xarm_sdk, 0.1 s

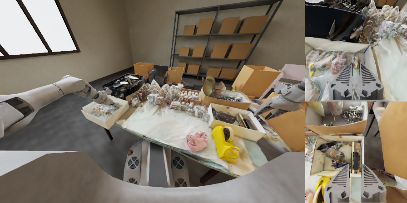R 164 -685 180, 23 -10 -97, -41 -91 0, 49. L 400 360 71, 48 -29 -83, -38 -92 10, 25. Base. Camera -234 23 587, 81 0 -58, 0 -100 -1
right.set_servo_cartesian([164.0, -684.8, 179.7, 180.0, -14.3, -24.0])
right.set_gripper_position(344)
left.set_servo_cartesian([399.8, 360.3, 71.1, 172.9, -33.3, -18.7])
left.set_gripper_position(180)
base.move(0.0, 0.0, 0.0)

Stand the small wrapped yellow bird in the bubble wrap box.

right.set_servo_cartesian([163.9, -685.1, 179.7, 180.0, -14.3, -24.0])
right.set_gripper_position(354)
left.set_servo_cartesian([398.4, 361.1, 68.8, 173.2, -33.5, -18.9])
left.set_gripper_position(284)
base.move(-0.1, 0.1, 0.0)
